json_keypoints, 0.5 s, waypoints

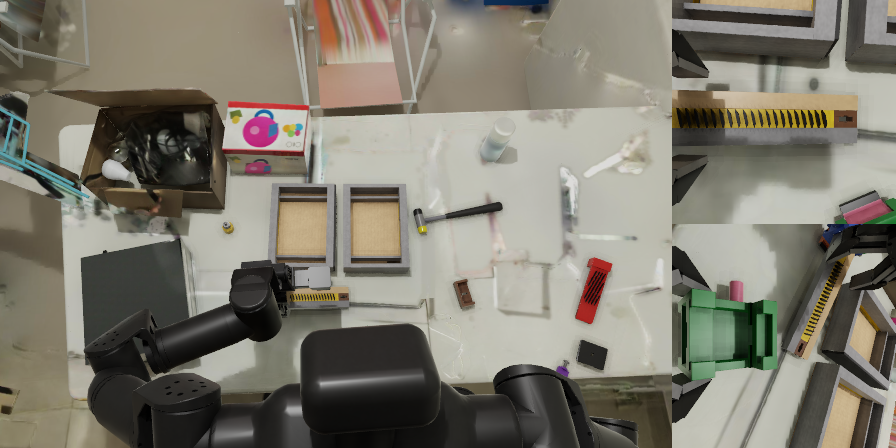R 140 -37 60, 64 30 -71, 43 -90 0, 66. L 297 157 62, 0 -7 -100, -100 -3 0, 66. Camera 36 23 1308, 33 0 -94, -3 -100 -1
{"right": {"points": [63.3, -73.2, 144.6, 121.5, 1.9, 59.6, 158.5, -76.1, 59.7]}, "left": {"points": [296.5, 165.3, 182.1, 253.7, 155.5, 62.5, 339.5, 157.8, 62.4]}}

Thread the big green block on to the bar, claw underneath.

{"right": {"points": [63.4, -73.2, 144.5, 130.5, -16.8, 59.6, 149.8, -57.6, 59.7]}, "left": {"points": [295.5, 164.1, 162.0, 278.4, 154.7, 42.4, 312.5, 155.3, 42.3]}}
